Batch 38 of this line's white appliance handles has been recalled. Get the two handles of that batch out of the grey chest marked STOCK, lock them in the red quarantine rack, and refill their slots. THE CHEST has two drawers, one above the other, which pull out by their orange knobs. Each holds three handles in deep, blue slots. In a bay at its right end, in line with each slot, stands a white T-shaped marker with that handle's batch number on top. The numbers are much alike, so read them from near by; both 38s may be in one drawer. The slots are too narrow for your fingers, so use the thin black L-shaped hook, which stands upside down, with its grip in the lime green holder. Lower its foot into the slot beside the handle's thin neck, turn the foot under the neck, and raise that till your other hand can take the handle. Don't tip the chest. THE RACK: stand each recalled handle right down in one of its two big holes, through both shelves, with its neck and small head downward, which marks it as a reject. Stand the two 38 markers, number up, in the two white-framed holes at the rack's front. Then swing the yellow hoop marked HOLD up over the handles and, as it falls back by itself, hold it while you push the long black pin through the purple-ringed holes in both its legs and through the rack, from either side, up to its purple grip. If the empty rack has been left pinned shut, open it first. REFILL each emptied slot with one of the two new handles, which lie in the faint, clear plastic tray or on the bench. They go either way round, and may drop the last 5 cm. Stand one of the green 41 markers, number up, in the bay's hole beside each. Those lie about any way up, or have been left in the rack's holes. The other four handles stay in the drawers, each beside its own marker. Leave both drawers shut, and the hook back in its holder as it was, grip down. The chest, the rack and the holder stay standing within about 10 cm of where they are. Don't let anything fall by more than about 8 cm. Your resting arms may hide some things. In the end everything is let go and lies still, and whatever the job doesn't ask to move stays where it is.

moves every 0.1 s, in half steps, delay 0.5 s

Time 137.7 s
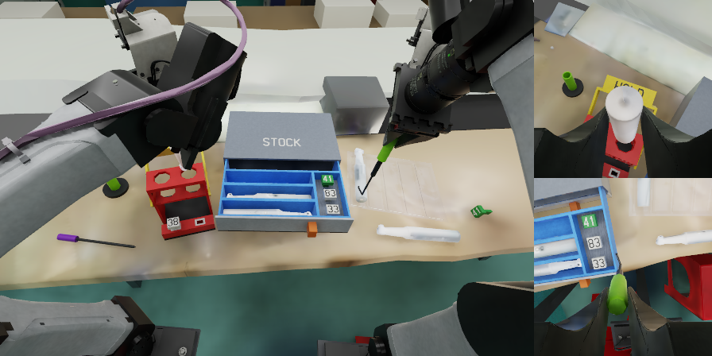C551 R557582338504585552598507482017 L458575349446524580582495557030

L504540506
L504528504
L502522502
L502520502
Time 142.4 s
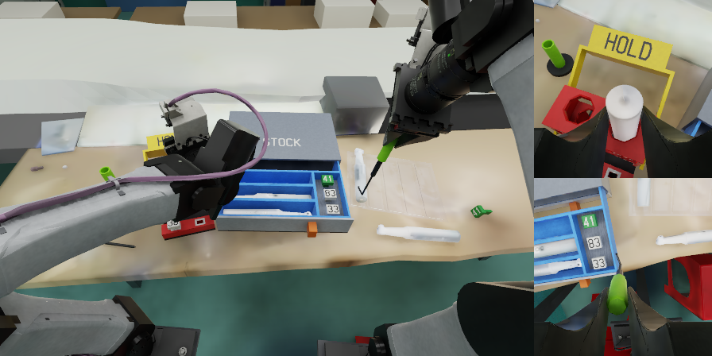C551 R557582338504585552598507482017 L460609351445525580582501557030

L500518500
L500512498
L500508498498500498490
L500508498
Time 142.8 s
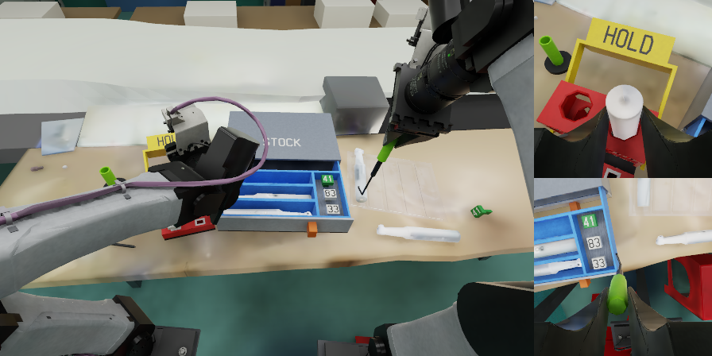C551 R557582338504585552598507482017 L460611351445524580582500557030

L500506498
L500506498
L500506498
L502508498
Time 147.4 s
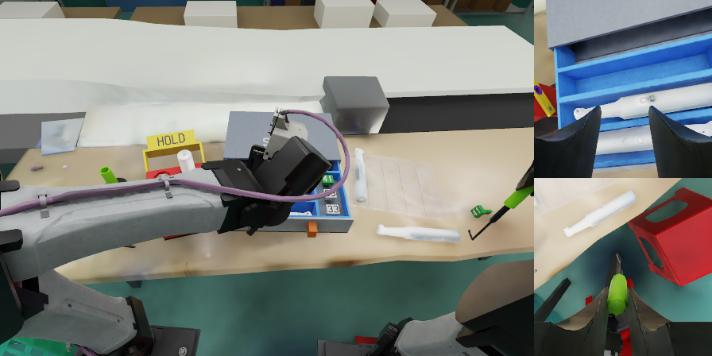C551 R605583315525588541585500448017 L508616341507553584595521479045

L615486478478560500500
L615486478480560500500
L613486479480560500500
L612484477480560498500
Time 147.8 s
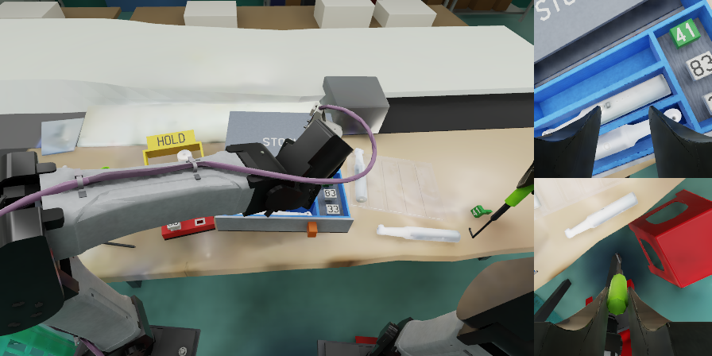C551 R605583316524588542586501448017 L523616341525564573586520453045

L612490477482560496500
L612494477481562494500
L608508477485562493500
L606518477489562489500
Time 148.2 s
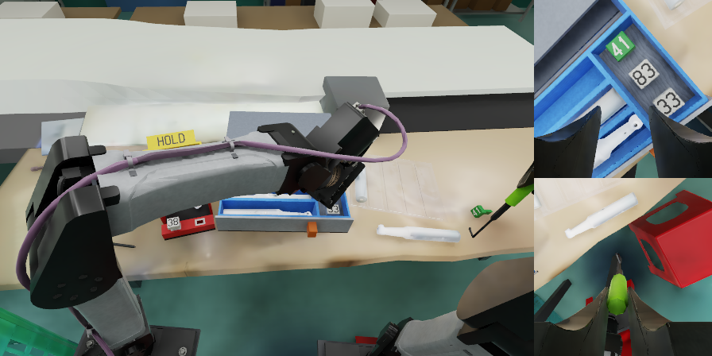C551 R605583316524588542586501448017 L536617339538572558573516433045

L576512478493548491500
L572516478495546486500
L579518483499548482500
L573514486500542482500
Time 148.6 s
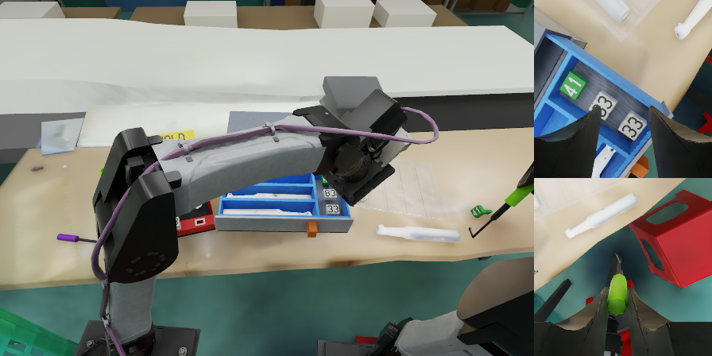C551 R605583316524588542586501448017 L551618338549578539553509415045

L573528484499544484500
L579532483500548482500
L573524486500542482500
L563526485501538484500
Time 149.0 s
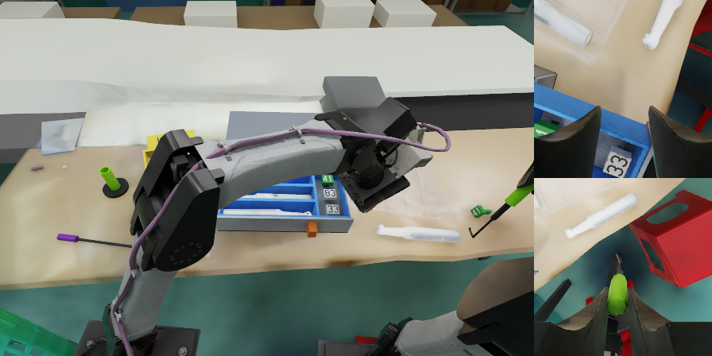C551 R605583316524588542586501448017 L561625336556579523533504406045

L557520485501534484500
L555514487501530484500
L549512488501528484500
L543504490501522486500
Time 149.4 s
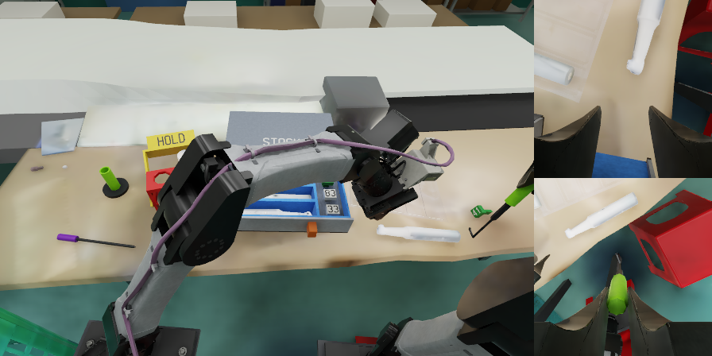C551 R605583316524588542586501448017 L569633335563576512515502401045

L535500491501518488500
L532496493501514488500
L528496494501512488500
L525502492499510490500
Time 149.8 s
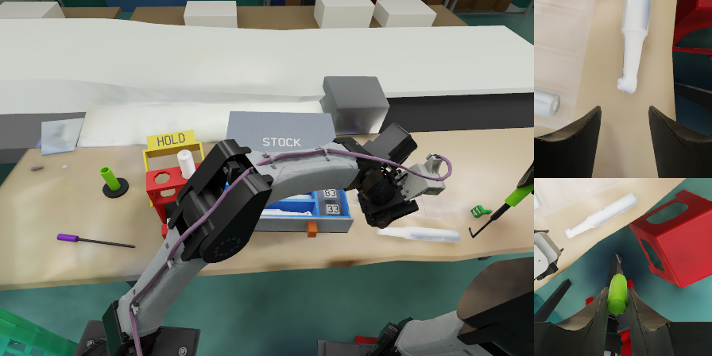C551 R605583316524588542586501448017 L575640334567575503503501400045

L519512490497510492500
L517520489498510494500
L513522487496508496500
L509522485496508498500
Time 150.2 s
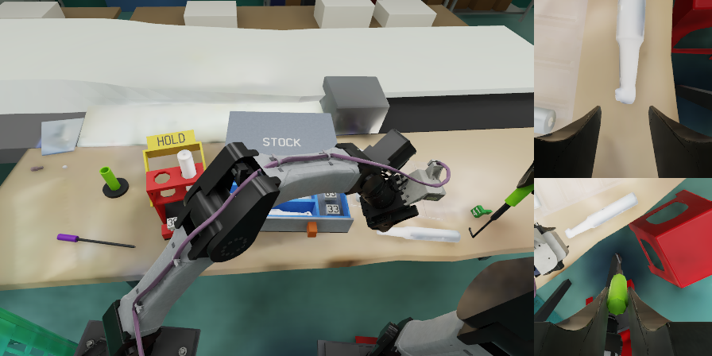C551 R605583316524588542586501448017 L577643334568573500498502400045

L509518485496508498500
L509516485496508498500
L509514487496508498500
L509514487496508498500
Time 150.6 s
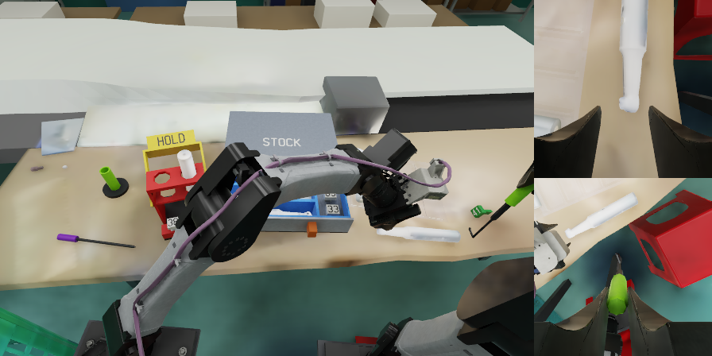C551 R605583316524588542586501448017 L579643335571571500497504400045

L507512487496506498500
L507504491
L505496494
L504498496
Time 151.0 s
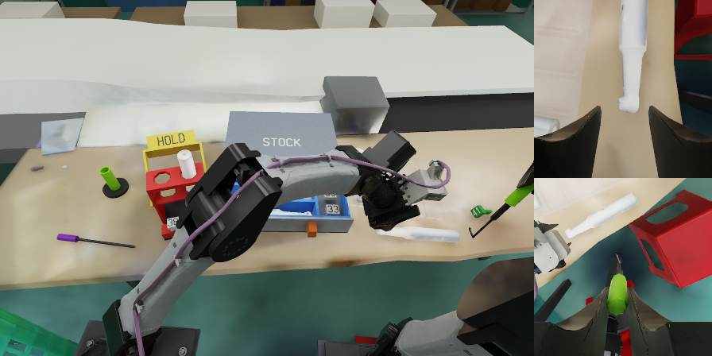C551 R605583316524588542586501448017 L579643334571571500497503400045

hold
hold
hold
L502508500
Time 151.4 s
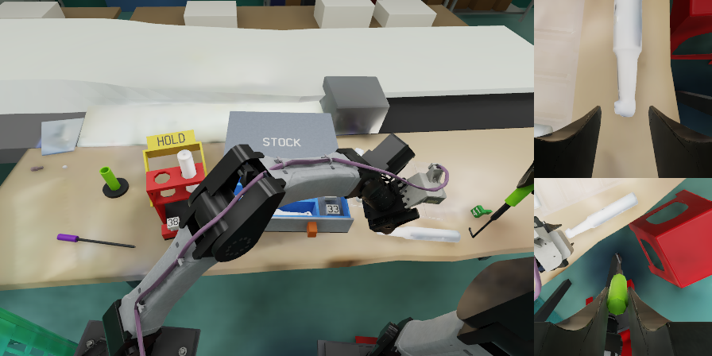C551 R605583316524588542586501448017 L579645333571570497494501400045

L504516500500502502500
L502516500
L500518500
L502510500
L504506500500500500500
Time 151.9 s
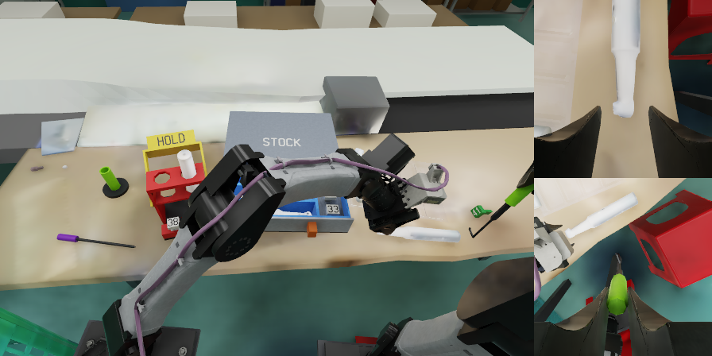C551 R605583316524588542586501448017 L580645333571570497494501400045

L502512500
L502518500
L502518500498500502500
L500512498
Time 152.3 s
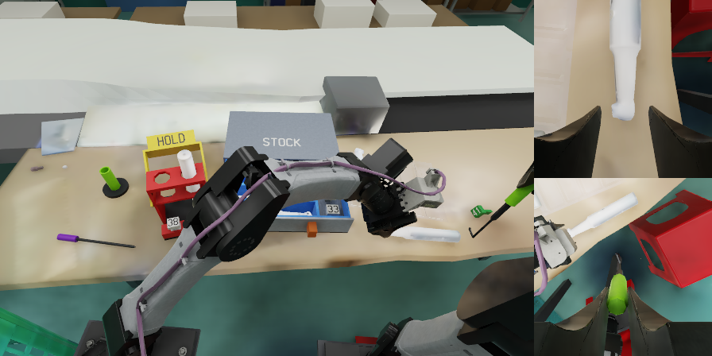C551 R605583316524588542586501448017 L580649333570571496493501400045

L500506498
hold
L502494500
L502494500
